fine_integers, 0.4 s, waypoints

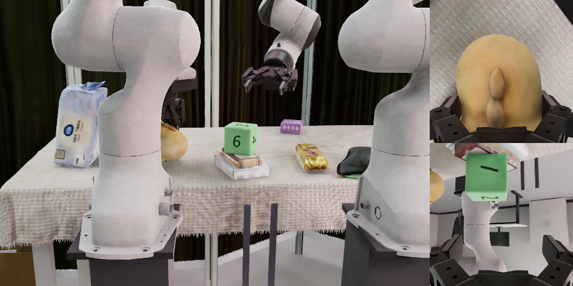R 388 -39 193, -85 37 -37, -40 -92 0, 85. L 314 220 78, 0 1 -100, -76 65 0, 76. Camera -817 114 375, 97 -2 -26, -2 -100 0
38823,-3901,19311,-23784,4958,16119,8471,31398,22046,7836,-13160,28485,77,7612

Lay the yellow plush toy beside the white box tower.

38826,-3899,19309,-23788,4966,16122,8466,30576,22011,6384,-13136,28475,89,3601
